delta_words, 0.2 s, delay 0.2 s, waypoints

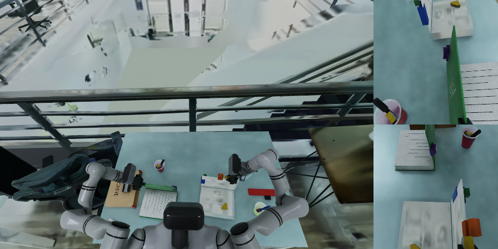R 207 974 385, -37 93 8, 13 -4 99, 14. L -287 1038 380, 51 86 9, -12 17 -98, 3. Camera 1233, -2 78 62, 100 3 0

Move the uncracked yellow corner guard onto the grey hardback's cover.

R right 38 down 12 away 4 tipnear 1 close 14 L right 0 tipaway 0 close 3
